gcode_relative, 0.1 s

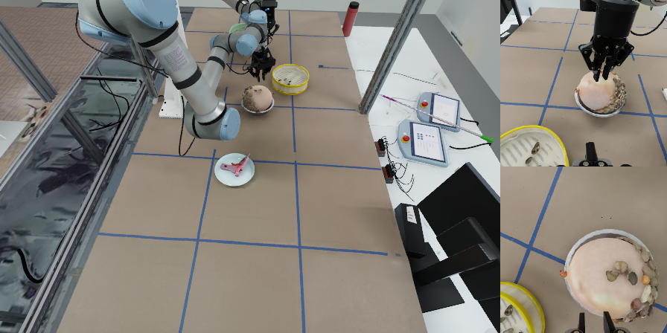R 410 0 181, 7 10 -99, -91 -40 -10, 25. L 436 216 260, 6 -71 -71, -100 -7 0, 0. Camera 422 -1139 995, -3 58 -82, 100 6 0

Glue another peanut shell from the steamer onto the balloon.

T1 G91 G1 X15.3 Y18.6 Z-11.1 A0.7 B0.4 C-4.8 S25.4
T2 G91 G1 X-0.1 Y-0.2 Z0.4
